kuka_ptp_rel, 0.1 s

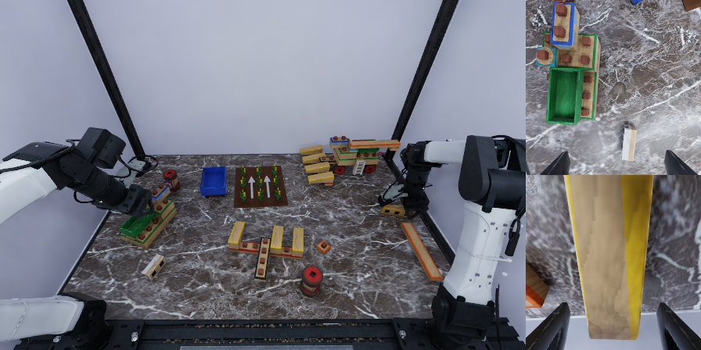R joints -7 119 85 -56 11 -91, 376 -490 25, -2 -17 -98, 99 -14 0, 63. L joints -17 65 65 -67 0 0, 239 331 200, 40 -11 -91, -26 -97 0, 72. Camera -179 3 660, 76 1 -65, 0 -100 -1

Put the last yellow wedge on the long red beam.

R: GRIP(59.6)
L: GRIP(72.2)
